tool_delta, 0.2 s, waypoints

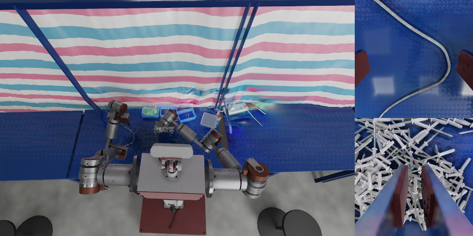R -82 1385 692, -1 92 39, 100 1 2, 11. L -422 1314 654, -1 100 -2, 100 0 -5, 84. Camera 1421, 1 88 48, 100 -1 0

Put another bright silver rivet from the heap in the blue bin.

R498500502500500500498 L500500500
